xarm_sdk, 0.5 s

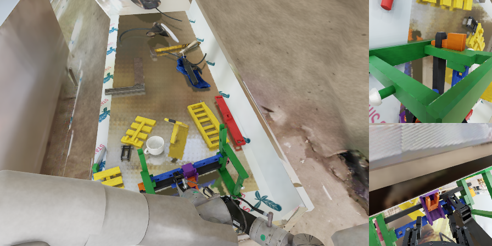R 393 -51 57, 73 57 -37, -46 82 34, 47. L 463 37 51, 69 15 -71, 68 20 70, 26. Camera 121 71 694, 68 -10 -73, -15 -99 0
right.set_servo_cartesian([393.0, -51.4, 57.2, 137.2, 59.7, 170.9])
right.set_gripper_position(571)
left.set_servo_cartesian([462.9, 36.8, 51.0, 135.1, 2.3, 104.2])
left.set_gripper_position(314)

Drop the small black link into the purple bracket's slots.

right.set_servo_cartesian([393.0, -51.5, 57.2, 137.3, 59.7, 170.9])
right.set_gripper_position(581)
left.set_servo_cartesian([431.6, 29.0, 102.6, 137.2, 7.9, 107.8])
left.set_gripper_position(488)
